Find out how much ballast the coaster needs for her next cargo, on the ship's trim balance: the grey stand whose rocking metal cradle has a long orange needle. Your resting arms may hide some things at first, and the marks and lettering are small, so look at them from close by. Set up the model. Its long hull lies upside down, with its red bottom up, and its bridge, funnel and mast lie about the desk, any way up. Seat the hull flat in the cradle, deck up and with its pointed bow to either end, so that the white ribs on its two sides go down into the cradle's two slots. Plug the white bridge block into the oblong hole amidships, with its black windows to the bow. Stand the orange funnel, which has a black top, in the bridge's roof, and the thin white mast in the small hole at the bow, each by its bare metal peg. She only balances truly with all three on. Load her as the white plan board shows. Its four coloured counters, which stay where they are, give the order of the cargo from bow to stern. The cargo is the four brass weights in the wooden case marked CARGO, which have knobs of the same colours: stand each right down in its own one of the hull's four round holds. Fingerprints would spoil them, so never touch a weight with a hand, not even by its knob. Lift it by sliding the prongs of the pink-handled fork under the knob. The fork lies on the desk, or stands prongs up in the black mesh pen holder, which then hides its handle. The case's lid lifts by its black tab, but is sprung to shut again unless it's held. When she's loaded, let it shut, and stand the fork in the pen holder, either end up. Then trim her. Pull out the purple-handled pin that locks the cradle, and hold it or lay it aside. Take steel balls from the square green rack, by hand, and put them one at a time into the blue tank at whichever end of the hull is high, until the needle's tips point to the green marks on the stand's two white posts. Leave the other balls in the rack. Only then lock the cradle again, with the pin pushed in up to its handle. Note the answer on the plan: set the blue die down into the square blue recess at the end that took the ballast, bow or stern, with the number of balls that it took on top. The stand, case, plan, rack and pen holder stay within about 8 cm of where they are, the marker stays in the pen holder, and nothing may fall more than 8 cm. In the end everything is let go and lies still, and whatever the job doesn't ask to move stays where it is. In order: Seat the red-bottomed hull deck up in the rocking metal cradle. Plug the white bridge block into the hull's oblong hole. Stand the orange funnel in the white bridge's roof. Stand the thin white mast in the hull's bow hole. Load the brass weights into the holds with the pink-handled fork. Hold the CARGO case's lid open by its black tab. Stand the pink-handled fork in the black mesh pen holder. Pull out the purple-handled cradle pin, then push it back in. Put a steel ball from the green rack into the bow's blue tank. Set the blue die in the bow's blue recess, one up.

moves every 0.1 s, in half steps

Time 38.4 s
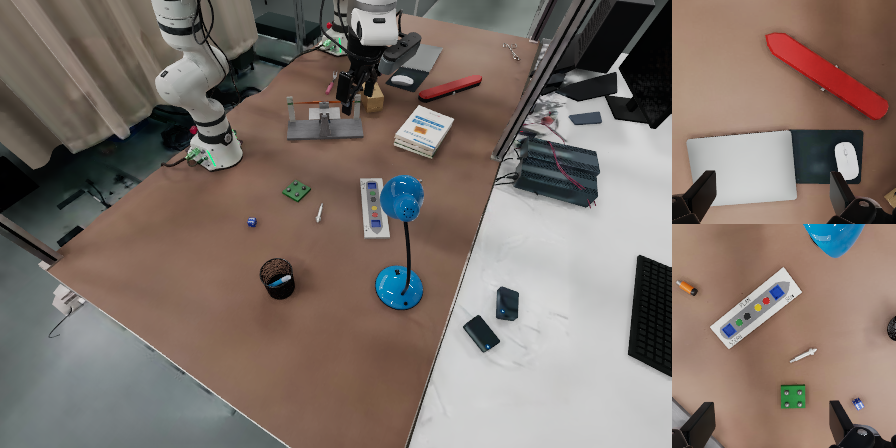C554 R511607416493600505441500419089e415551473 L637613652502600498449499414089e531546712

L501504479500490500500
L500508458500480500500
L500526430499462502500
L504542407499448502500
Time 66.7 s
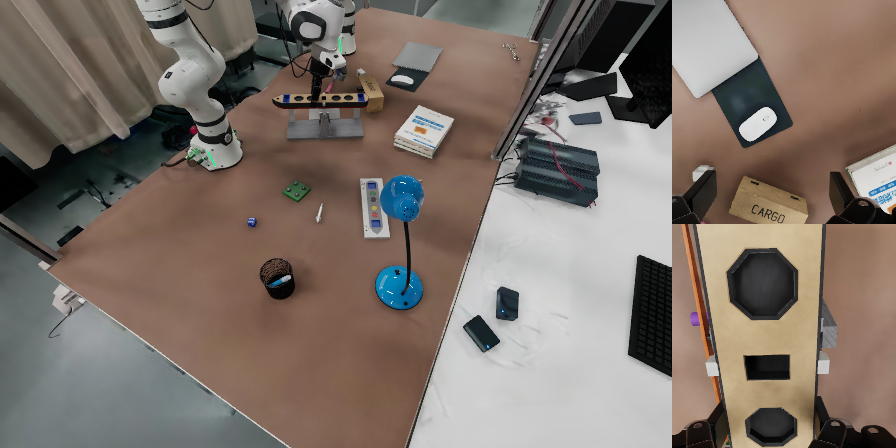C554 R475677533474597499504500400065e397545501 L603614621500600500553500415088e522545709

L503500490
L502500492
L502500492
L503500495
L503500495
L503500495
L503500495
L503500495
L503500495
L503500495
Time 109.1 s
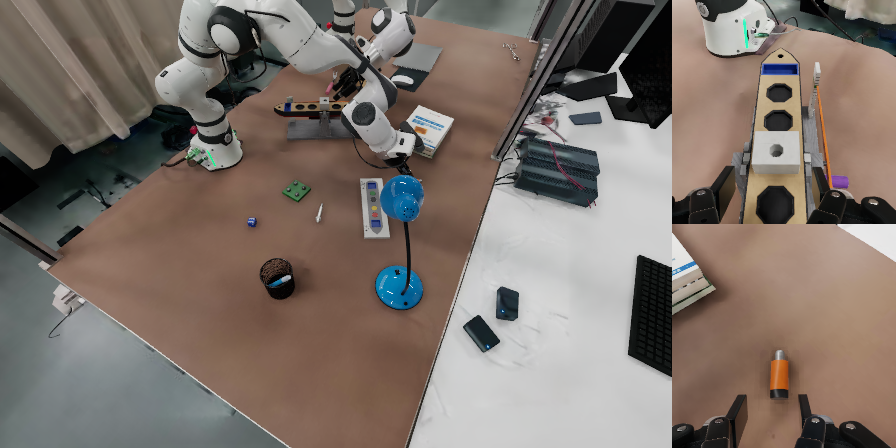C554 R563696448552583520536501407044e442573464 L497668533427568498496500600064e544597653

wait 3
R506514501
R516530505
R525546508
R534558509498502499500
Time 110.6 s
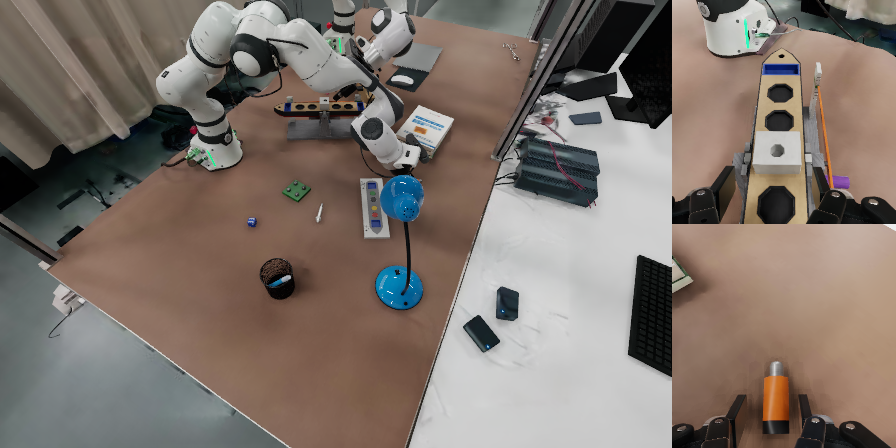C554 R571710451552583520534500406044e451586462 L497668533427568497496500600064e544596653

R507502497
R503500495
R502498497
hold
hold
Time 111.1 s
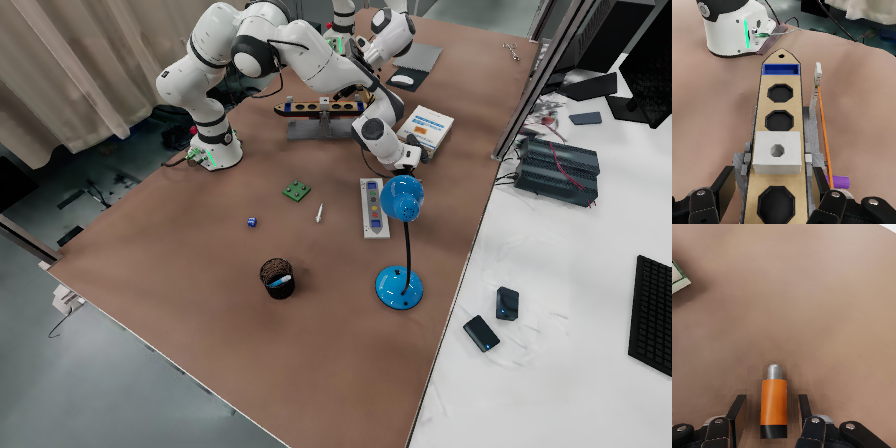C554 R572710451553583520534500406044e451587462 L497668533427568497496500600064e544596653

R499500497499500502460
R499500497499500502460
R499500497499498502460
R499500497499498502468
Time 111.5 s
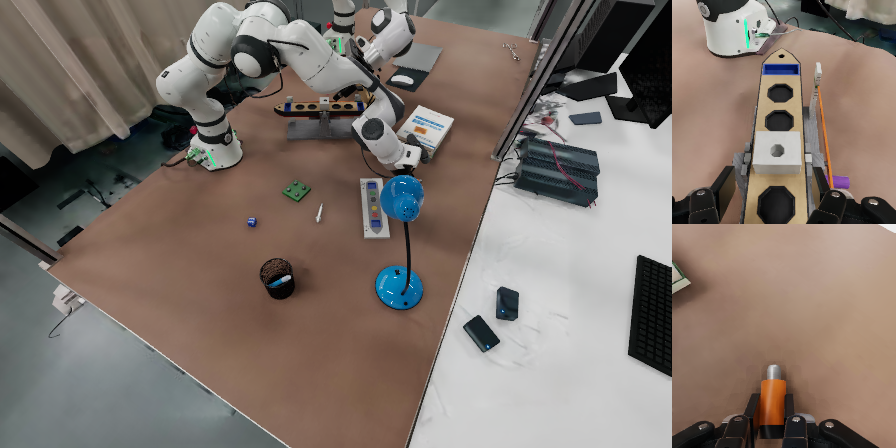C554 R572710451553583519534500406021e451587462 L497668533427568497496500600064e544596653

R498502499499498502478
R498502499499498502480
R498502499499498502480
R498502499499498502480
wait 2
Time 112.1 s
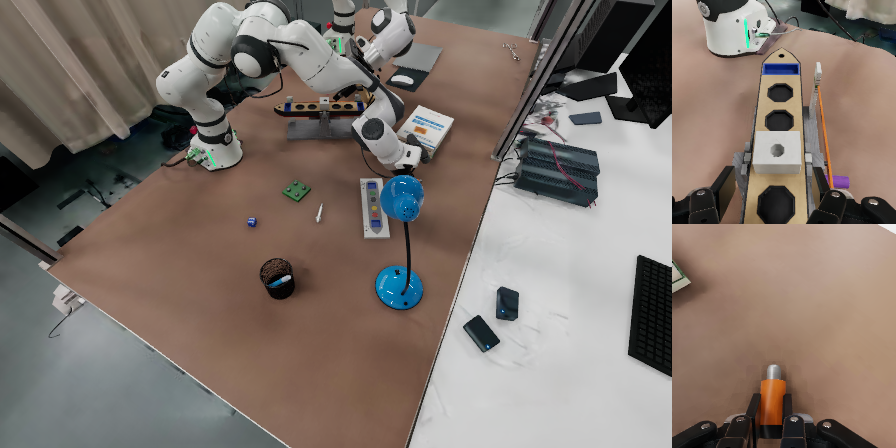C554 R572710451553583519535500406020e451587462 L497668533427568497496500600064e544596653

hold
hold
R498482499
R497460501
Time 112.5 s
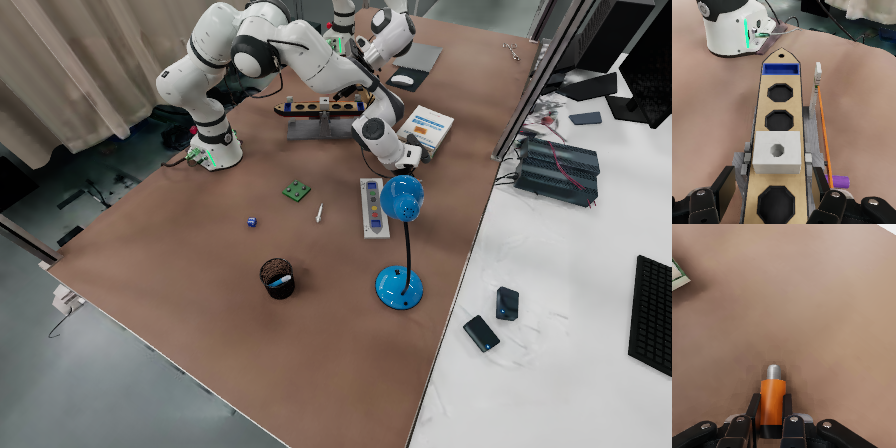C554 R572710450552583519535499407020e451586463 L497668533427568497496500600064e544596653

R499440502
R496422507
R492424509
R487434511
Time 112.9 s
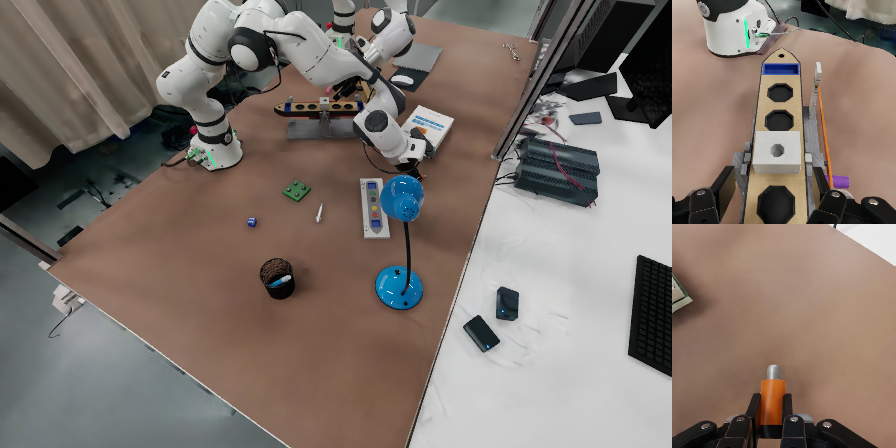C554 R575702450553582518535498406020e450583464 L497668533427568497496500600064e544596653

R480456509
R476476509
R475486511
R475490511
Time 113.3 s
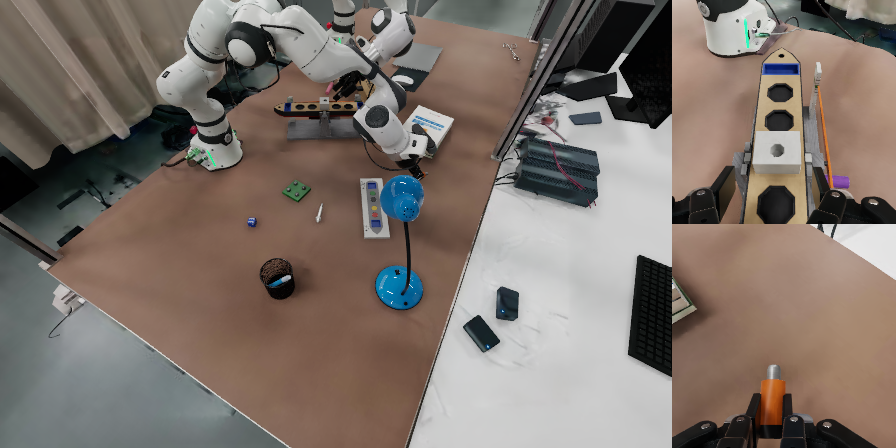C554 R575699449554582518535498406020e449581465 L497668533427568497496500600064e544596653

R477488512
R479488511
R479486511
R479486511
R480486509
R480486509
R480486509
R479486511
R479486511
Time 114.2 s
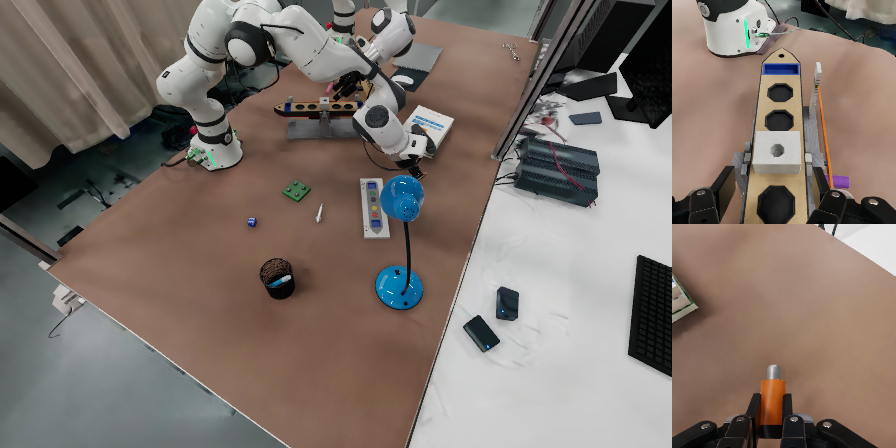C554 R574699450553583519535499406020e449581465 L497668533427568497496500600064e544596653

R482486510
R483488509
R484490507
R484492507
R485492505
R487490506
R487490506
R487490506
R487490506
R487490506
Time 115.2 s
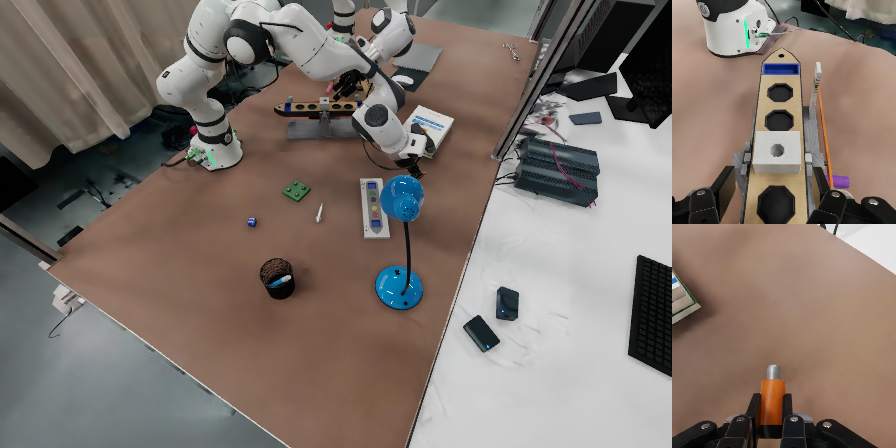C554 R573699450553583519535499406020e448580465 L497668533427568497496500600064e544596653

R487490506
R491494504
R493496503
R496500502
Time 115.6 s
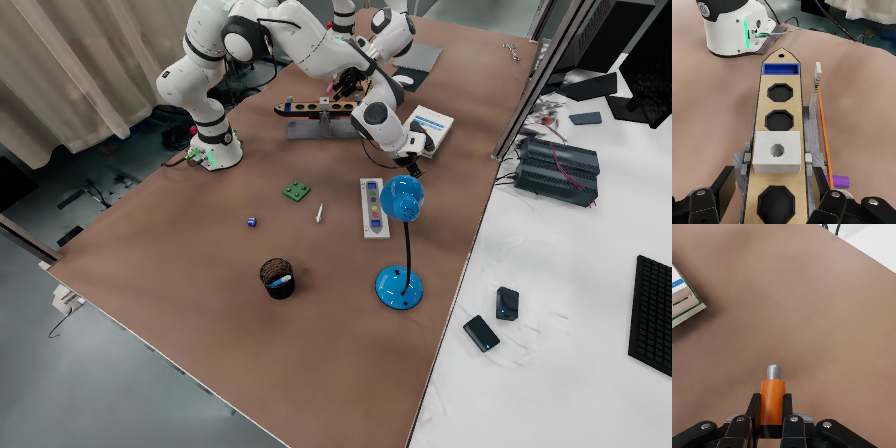C554 R572697451552583519535500406020e447579465 L497668533427568497496500600064e544596653

hold
hold
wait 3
R494486506502502501490 L511488513501500498500
R487474513502502504490 L521474527503498495500
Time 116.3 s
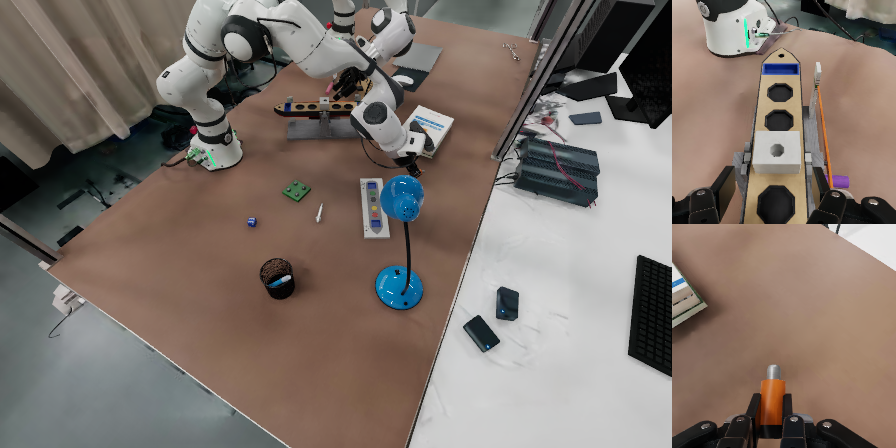C554 R572697451552583520535501406020e447578466 L497668533427569497496500600064e544595654

R470444531506504510490 L545454557506494482500
R455420545510506515490 L566436584510492471500
R433396562513512524490 L589424616515484455500
R415380575518516532490 L604422641520478442500
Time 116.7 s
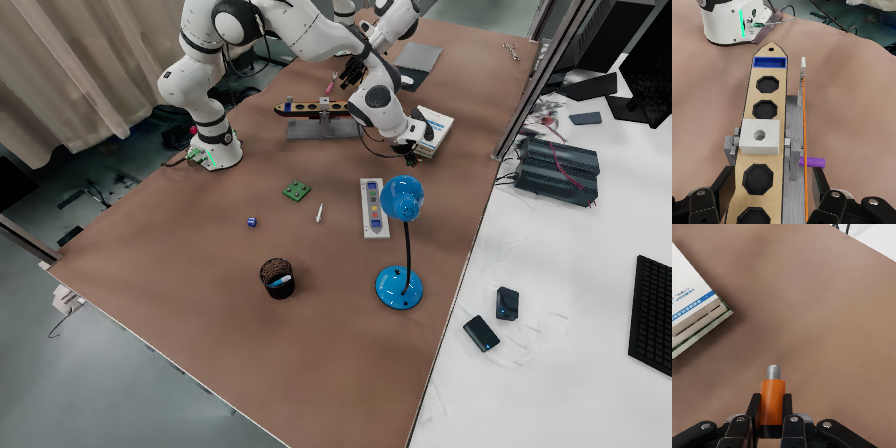C554 R567687458545586523531509405020e442570471 L506659542435576497493498600064e545582662

R400378585522520541490 L614430661523474430500
R396384589523522547490 L619440671523470423500
R391394593525526552490 L616452669518468422500
R391404593525528557490 L610462663516468423500
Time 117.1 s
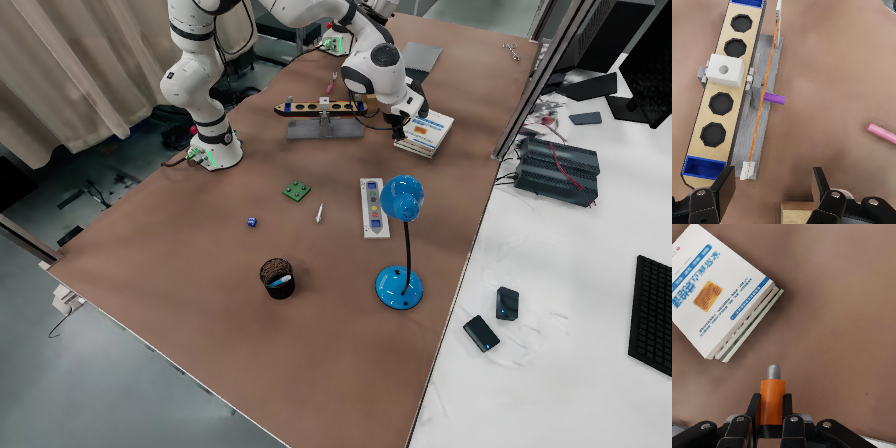C554 R554671470528591530519525405020e431559478 L520648559459591498481493598064e537562678

R389414599523532563490 L600474648512472433500
R392420603523532567490 L588484634507476441500
R395428610520534575490 L574492610504482454500
R399432614520536580490 L564500592504484463500
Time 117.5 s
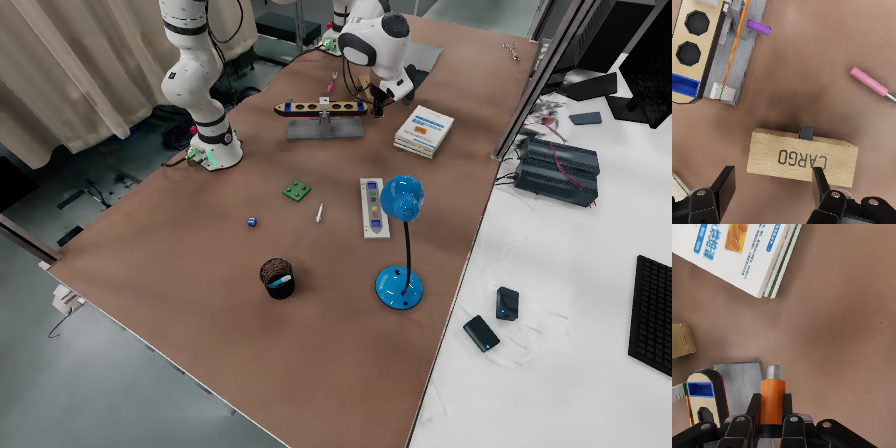C554 R531657488496591541486540409020e423554482 L535643580489599500466497594064e522549695

R402444618516536582490 L548504568503490472500
R402452621513534584490 L536506549501492479500
R402468625509532587490 L520508528501496487500
R405478632508532588490 L511508513502498489500
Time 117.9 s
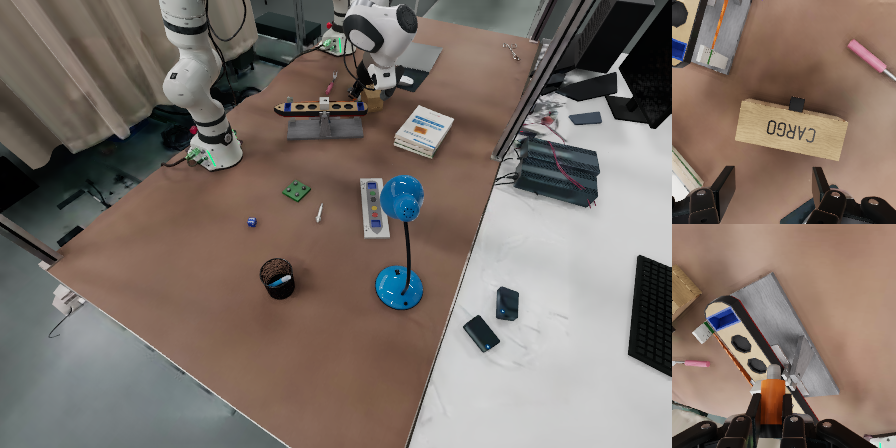C554 R511649504464580548454529416020e424554484 L540643588497600500462499593064e517546702

R412498636506528583490 L503508502502500492500
R417512635508526577490 L502506497501500494500
R431526624506520564490 L500506496
R437534614508516553490 L501506494
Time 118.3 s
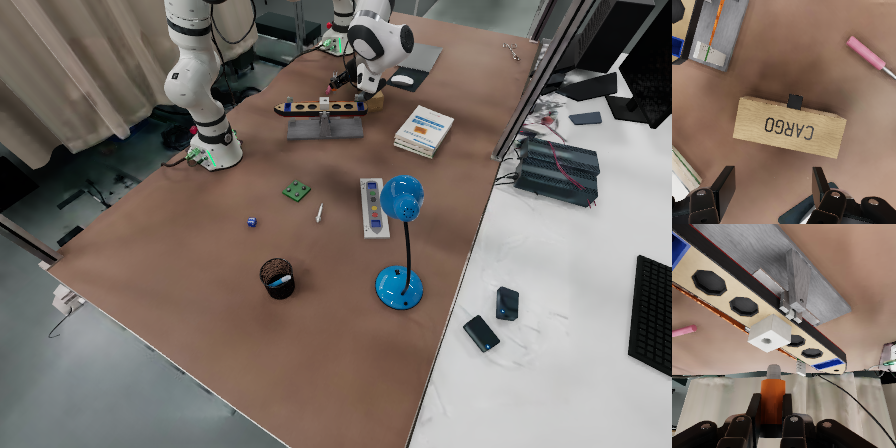C554 R494650521442562552437506423020e428556486 L540643588497600500462499593064e516546702

R449536598507512539490 L501506494
R459536585509510528490 L501506494
R481538563509508517490 L501506494
R499544544508508507490 L501506494
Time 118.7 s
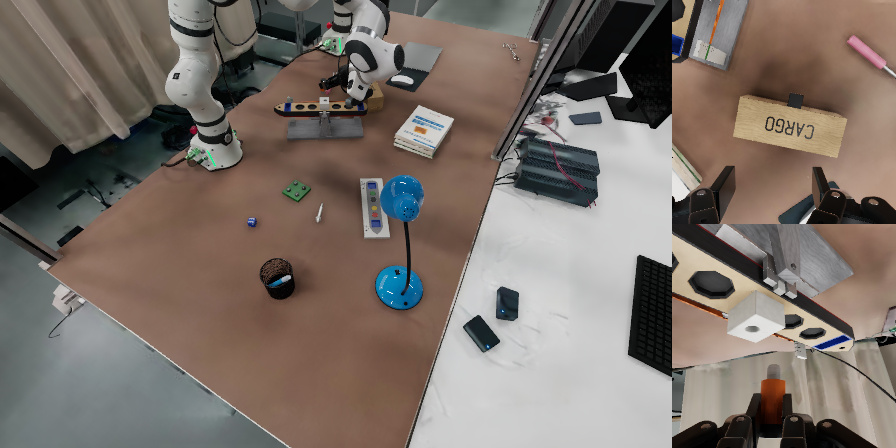C554 R485656529433552553435495424020e431558488 L541643588498600500462499593064e516546702

R516542533509508501490 L499506495
R525542529508508498490 L497504493
R529530529509506496490 L497504493
R529520529509506493490 L499504495
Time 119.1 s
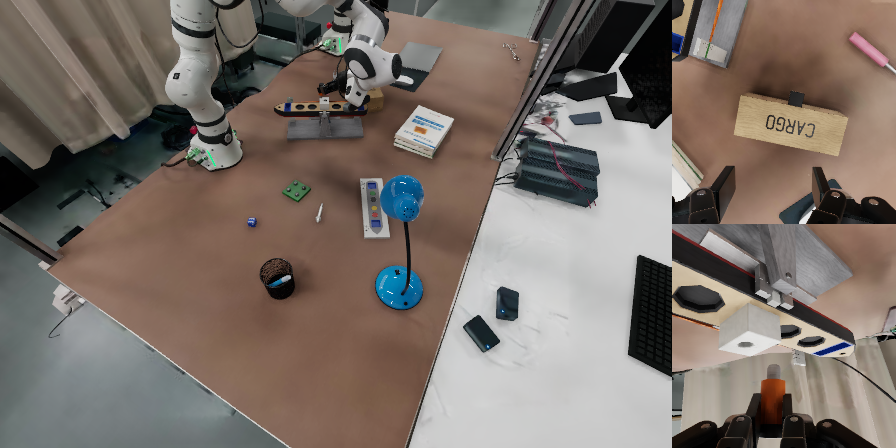C554 R484660530433551554434492425020e433559488 L540643588500600500462500593064e516546702

R529514529509506493490 L500504496
R530510527509506493490 L499504495
R529508529509506493490 L499504495
R529508529509506493490 L499504495
R529508529509506493490 L499504495
R529508529509506493490 L499504495
R529508529509506493490 L499504495
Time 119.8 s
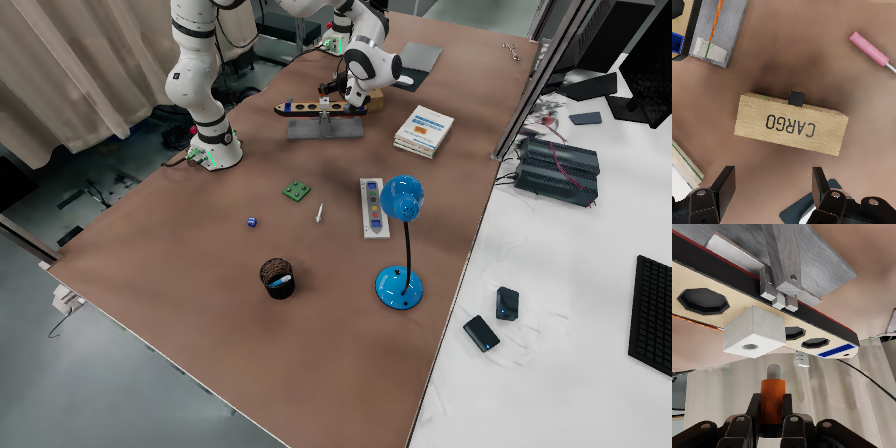C554 R485661531434551555433494426020e433559488 L540643588500600500462500593064e516546702

R525508524509504493490 L499504495
R517508515507502497490 L500502496
R513504505
R511502502
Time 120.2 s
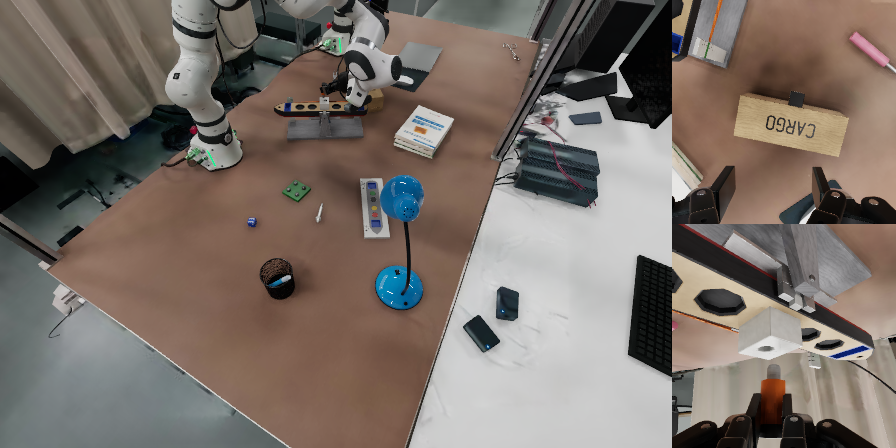C554 R486662533435551557432495427020e434560488 L540644588500600501462499593064e516546702

R510500499 L499498497
R510500499 L499498497
R510500499 L499498497
R510500499 L499498497
R510500499 L499498497
R510500499 L499498497
R507500500 L499498497
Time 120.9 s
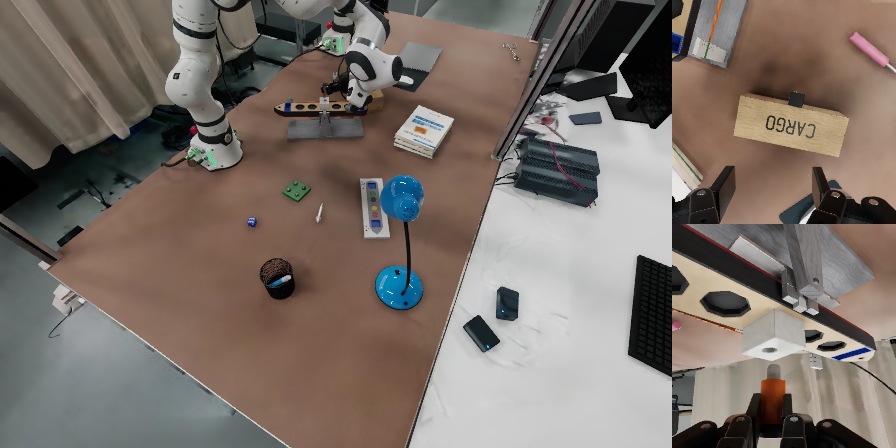C554 R487662533436551557432496427020e434560488 L540644588500600501462499593064e516546702

L499498497
L499498497
hold
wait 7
R497508501502500497490
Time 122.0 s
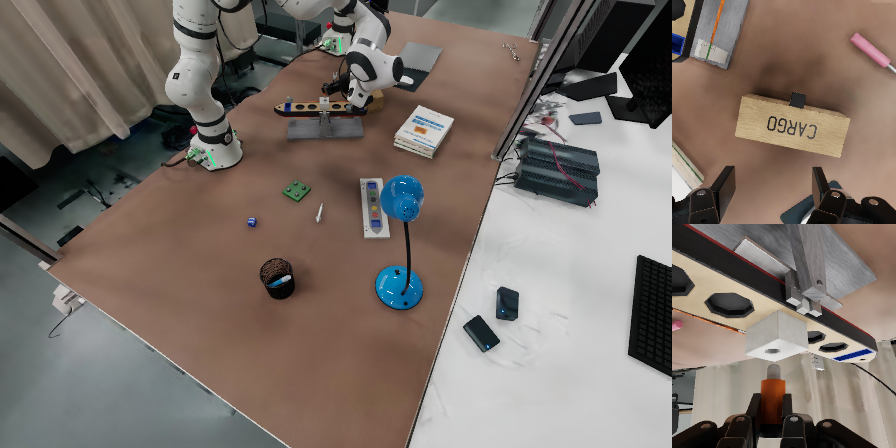C554 R488662533436550558432497427020e435561487 L540644588500600500462500593064e516546702

R497516501501500494490
R497524501501500494490
R497530501
R495532501
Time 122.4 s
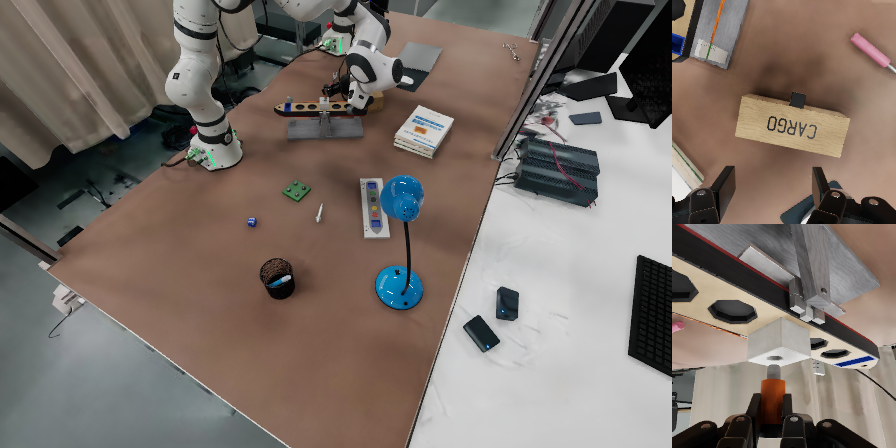C554 R488664533436551558433499426020e435561487 L540644588500600500462500593064e516546702

R495534501
R495532501
R495532501
R496524500
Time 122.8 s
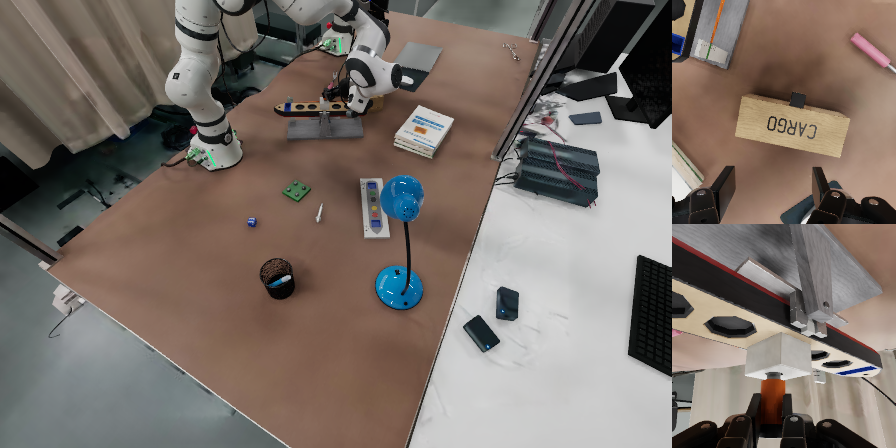C554 R488668534436550558433500426020e437562487 L540644588500600500462500593064e516546702

R496518500
R497512501
R498510499
R498508499
R497508501
R497508501
R498508499
R498508499
R498508499
R498508499
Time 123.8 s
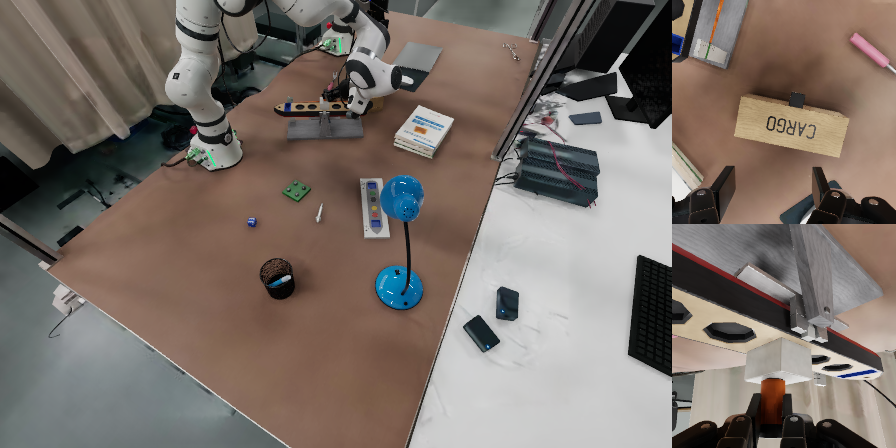C554 R488668534436550558433500426020e437563487 L540644588500600501462499593064e516546702

R498508499
R496508500
R496506500
R496506500
R497506501
R498506499
R498506499
R498506499
R498506499
R498506499
R498506499
